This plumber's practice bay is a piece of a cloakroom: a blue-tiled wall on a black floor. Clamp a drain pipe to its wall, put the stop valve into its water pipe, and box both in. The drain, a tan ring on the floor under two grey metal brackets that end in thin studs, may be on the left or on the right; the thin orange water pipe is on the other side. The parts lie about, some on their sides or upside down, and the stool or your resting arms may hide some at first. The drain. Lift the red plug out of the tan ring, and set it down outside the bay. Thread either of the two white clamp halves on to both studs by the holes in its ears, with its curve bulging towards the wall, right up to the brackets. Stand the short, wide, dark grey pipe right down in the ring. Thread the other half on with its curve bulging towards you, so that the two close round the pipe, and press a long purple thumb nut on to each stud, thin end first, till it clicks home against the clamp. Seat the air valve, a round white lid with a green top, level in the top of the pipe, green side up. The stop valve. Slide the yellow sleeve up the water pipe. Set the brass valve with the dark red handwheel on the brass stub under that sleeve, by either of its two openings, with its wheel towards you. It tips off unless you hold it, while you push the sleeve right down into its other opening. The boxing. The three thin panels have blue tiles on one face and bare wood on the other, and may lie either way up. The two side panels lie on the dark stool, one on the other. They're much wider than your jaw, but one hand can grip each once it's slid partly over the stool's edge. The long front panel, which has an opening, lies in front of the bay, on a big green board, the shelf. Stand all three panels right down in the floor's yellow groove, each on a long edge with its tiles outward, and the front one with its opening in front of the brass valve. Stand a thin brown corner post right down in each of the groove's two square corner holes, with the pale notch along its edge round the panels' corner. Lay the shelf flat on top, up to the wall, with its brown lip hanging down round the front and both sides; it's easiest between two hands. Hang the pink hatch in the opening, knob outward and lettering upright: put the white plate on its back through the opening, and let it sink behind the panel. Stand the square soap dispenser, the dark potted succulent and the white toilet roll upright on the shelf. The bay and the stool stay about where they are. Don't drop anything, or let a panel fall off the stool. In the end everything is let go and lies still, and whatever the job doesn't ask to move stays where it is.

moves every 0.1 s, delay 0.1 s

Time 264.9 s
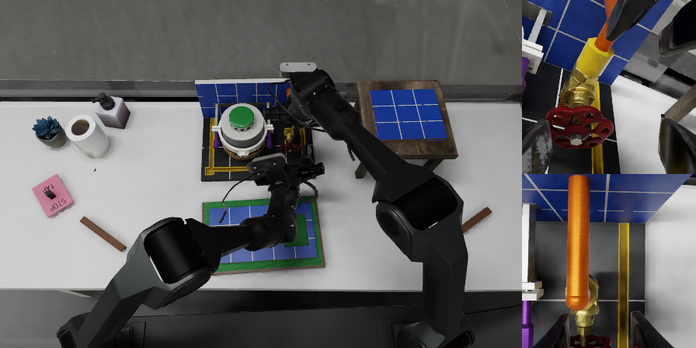C566 R522678364499592539600500505033 L517686349520531593589454497065

R536478510501497501500 L505456505510507511500
R538480509500496502500 L505457506510507511500
R539482509500496502500 L505456507511507511500
R541482509501496502466 L505461507511507511467
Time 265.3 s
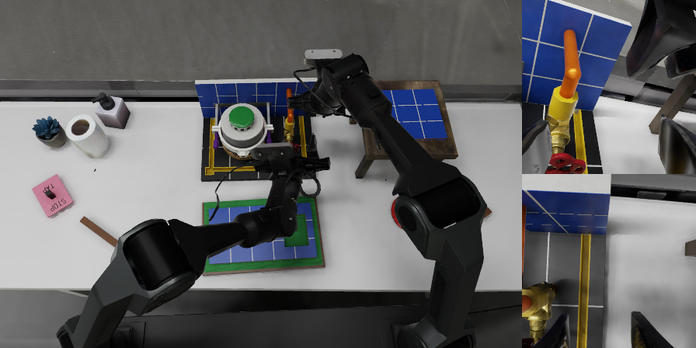C566 R534673367497593538600500507033 L518675350524527593593466486065

R541483508502496503466 L505467507512507511467
R541483507503496503481 L505472506512507510481
R529488504503497503500 L504477505509505507500
R529489504503497503500 L504479504509504507500
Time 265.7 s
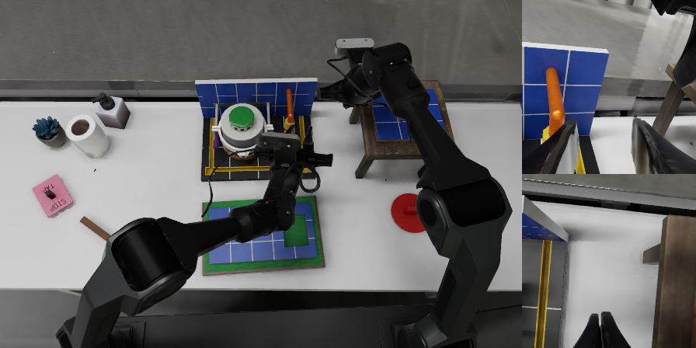C566 R548669370494592538599502510000 L519668352529522593595480476033

R531488505504497503500 L504481505510504508500
R538486506505497503500 L505480506512505509500
R529487506505497503500 L504482505510504506500
R528487505506497503500 L504484505510504506500
